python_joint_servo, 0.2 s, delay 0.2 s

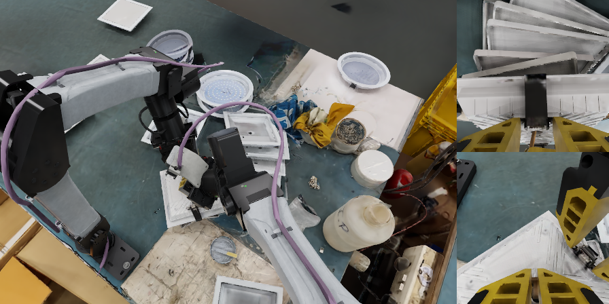R joints 58 125 100 -28 -33 -34, 215 201 115, -18 72 -67, 97 24 -1, 4. L joints 0 101 74 -79 25 -44, 256 239 102, -24 -43 -87, 75 -65 11, 24. Camera 95 1 689, 37 26 -89, 57 -82 0
right.servo_j([1.012, 2.174, 1.747, -0.490, -0.570, -0.599])
right.gripper.move(0.004)
left.servo_j([0.004, 1.761, 1.296, -1.376, 0.441, -0.767])
left.gripper.move(0.024)

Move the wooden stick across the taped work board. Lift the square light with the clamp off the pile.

right.servo_j([1.001, 2.172, 1.689, -0.428, -0.582, -0.611])
right.gripper.move(0.000)
left.servo_j([0.004, 1.758, 1.295, -1.372, 0.443, -0.769])
left.gripper.move(0.000)
